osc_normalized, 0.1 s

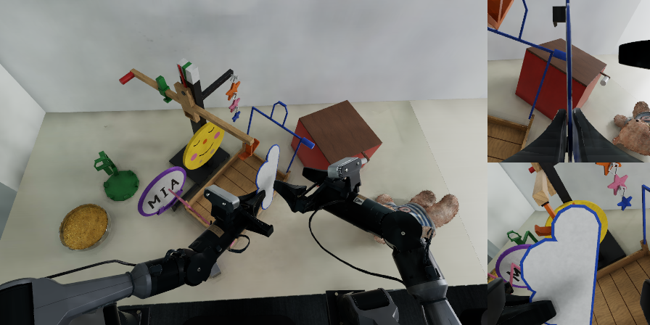R 252 -135 342, 66 66 -37, 48 -74 -48, 99. L 243 -61 286, 69 -69 -21, -60 -71 36, 3. Camera -3 4 895, 48 -5 -88, -7 -100 2

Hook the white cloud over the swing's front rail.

[-0.019, -0.114, -0.030, -0.094, 0.005, -0.109, -1.00, -0.025, -0.060, -0.009, 0.002, 0.049, -0.067, 1.00]
